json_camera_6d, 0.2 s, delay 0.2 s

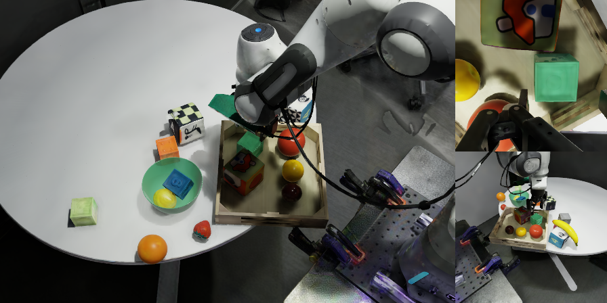R 62 -54 1256, 0 57 82, -79 -51 35, 75. Camera 1110, 0 -56 -83
{"arm": {"position": [0.062, -0.054, 1.256], "rotation": [-0.619, 0.647, -0.445, -0.785, -0.511, 0.350], "gripper": 0.075}}

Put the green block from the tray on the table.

{"arm": {"position": [0.059, -0.027, 1.295], "rotation": [-0.590, 0.666, -0.456, -0.807, -0.487, 0.333], "gripper": 0.076}}
